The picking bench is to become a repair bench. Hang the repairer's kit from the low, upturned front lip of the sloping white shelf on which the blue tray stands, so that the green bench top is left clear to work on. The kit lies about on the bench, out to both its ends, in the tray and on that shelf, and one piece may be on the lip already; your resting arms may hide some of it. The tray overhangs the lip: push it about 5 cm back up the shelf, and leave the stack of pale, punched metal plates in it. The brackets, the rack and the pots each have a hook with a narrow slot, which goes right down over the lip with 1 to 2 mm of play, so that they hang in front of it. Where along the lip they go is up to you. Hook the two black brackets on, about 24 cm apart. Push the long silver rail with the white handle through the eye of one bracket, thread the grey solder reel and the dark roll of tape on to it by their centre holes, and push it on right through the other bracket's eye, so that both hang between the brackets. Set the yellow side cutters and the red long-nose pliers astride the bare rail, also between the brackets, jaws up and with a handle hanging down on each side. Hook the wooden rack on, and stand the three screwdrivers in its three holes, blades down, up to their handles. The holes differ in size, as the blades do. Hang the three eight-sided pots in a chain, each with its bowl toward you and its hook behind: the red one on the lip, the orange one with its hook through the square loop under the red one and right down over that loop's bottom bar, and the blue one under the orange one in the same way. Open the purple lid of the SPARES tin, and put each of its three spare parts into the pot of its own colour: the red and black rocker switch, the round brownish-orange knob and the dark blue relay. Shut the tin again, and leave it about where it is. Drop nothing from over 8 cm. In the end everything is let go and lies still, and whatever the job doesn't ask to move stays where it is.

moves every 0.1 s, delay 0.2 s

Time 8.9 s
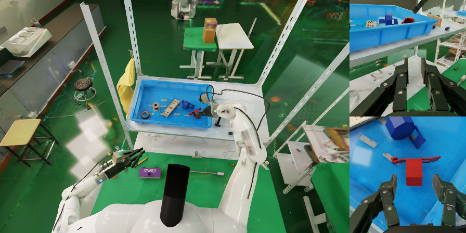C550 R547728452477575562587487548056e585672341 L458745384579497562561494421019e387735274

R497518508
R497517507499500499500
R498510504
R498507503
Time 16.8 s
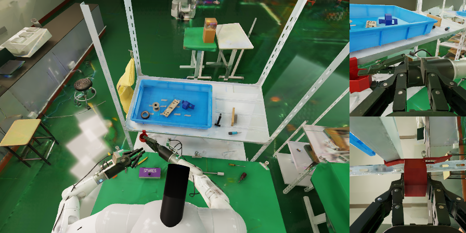C550 R454767423421500562499600499031e562752314 L458745384579497561561494421019e387735274

R500502500
R500502501
R500502501
R501502500
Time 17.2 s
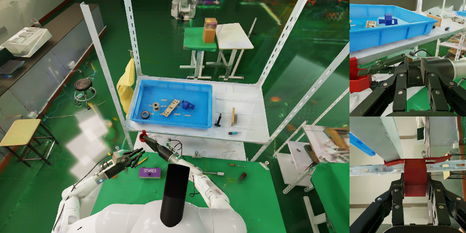C550 R453767423421500562499600499031e562752314 L458745384579497561561494421019e387735274

R501502500
R500502501
R500502501
R501502500
R501502500
R500502500
R500502501
R500502500
R501502500
R501502501
R500502500
R500502500
R500502500
R500502500
R500502500
R500502500500500499514
R501502501500500499513
R501502500500500499512
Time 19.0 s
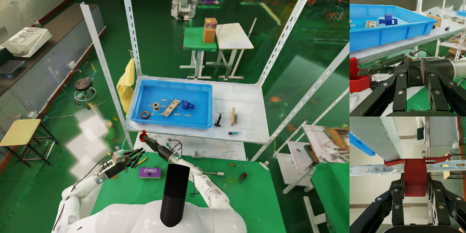C550 R453767423421500562499600499031e563751314 L458745384579497561561494421019e387735274

hold
hold
hold
hold
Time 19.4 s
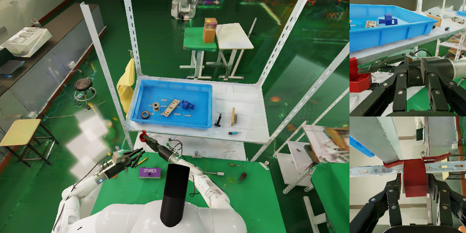C550 R454768424422501562500600499043e563751314 L458745384579497561561494421019e387735274

hold
R502499498
R505499496
R514501490
R521502485
R530503479501500500500
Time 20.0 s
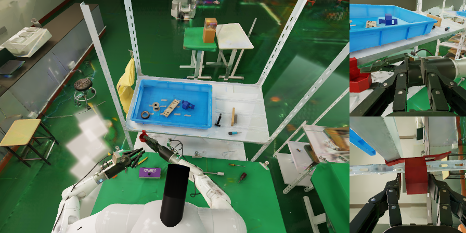C550 R456767421421500562500600499043e567752311 L458745384579497561561494421019e387735274

R536503474504499500500
R545505468508499500500
R551506463511500500500
R554510458512501498500
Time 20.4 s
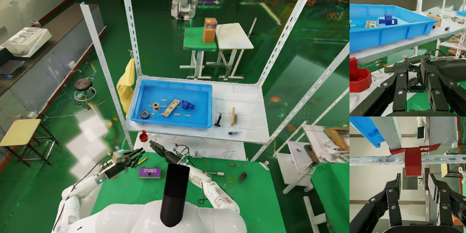C550 R470768410420497560501600506043e576754300 L458745384579497561561494421019e387735274

R554510457513502496500e524499460
R552513456514503493500e524496458
R552516456514505490500
R551519458514507486500
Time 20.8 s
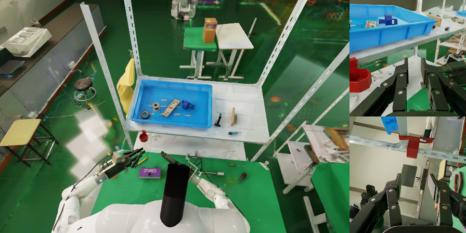C550 R491772391421491561509596526043e584755282 L458745384579497561561494421019e387735274

R550521461514508484500
R551525474517510478500
R552529486518513473500
R549532495519514469500
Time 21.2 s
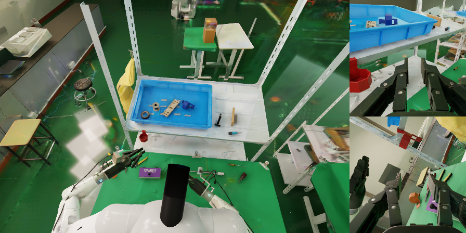C550 R511781375427497568538581545043e588752263 L458745384579497561561494421019e387735274

R545536498519513467500
R526537497518506468500
R509539494516500469500
R496528494512497478500
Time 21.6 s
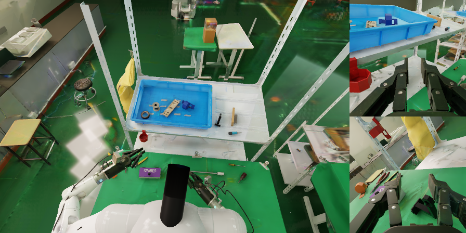C550 R528795373440509579576538553043e584751251 L458745384579497561561494421019e387735274

R492520495508496486500
R494509498504497494500
R499502501
hold
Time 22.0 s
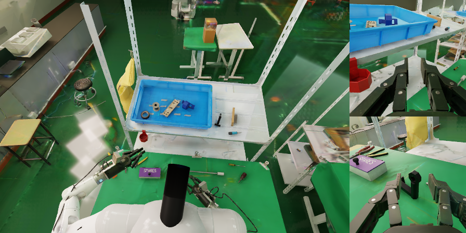C550 R525804370439514578579512560043e581753252 L458745384579497561561494421019e387735274

hold
hold
R497504503
R494509506
R490513509
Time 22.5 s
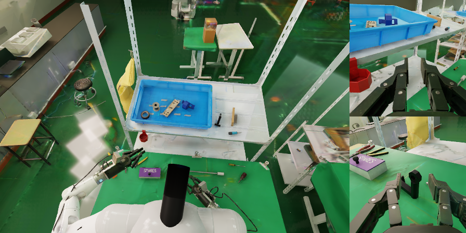C550 R525804371439514578579512560043e580754254 L458745384579497561561494421019e387735274

R490514509500499499500
R491512508
R494507504
R494506503
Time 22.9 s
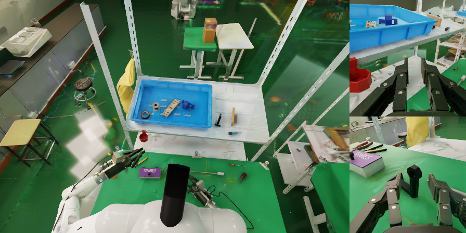C550 R522810375438515577579511561043e578756259 L458745384579497561561494421019e387735274

R495507504
R495506504
R495505504
R495505503
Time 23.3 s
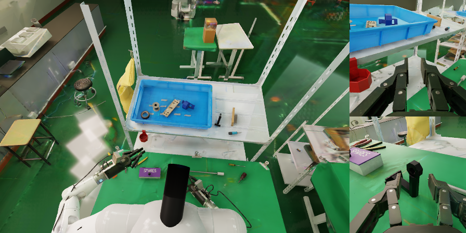C550 R521812376438515577579511561043e576758263 L458745384579497561561494421019e387735274

R495504503e502501509
R495505502e502500510
R499504503
R500501502500501500460
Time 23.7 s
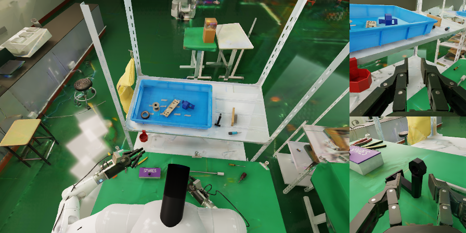C550 R518814377438515577578511561043e575758266 L458745384579497561561494421019e387735274

R500499501501500500460
R500500500500500500469
R501499501500500500485
R500499500500500500485
